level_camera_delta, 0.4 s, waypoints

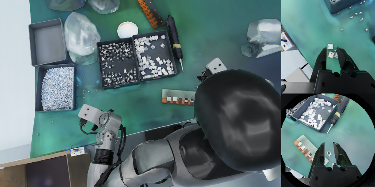R 240 659 254, -44 71 55, 79 0 62, 21. L -172 726 96, -47 86 19, 38 1 92, 25. Camera 756, 0 96 27, 100 0 0

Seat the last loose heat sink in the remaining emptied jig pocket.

R500500500500500500499 L490515497500501500501
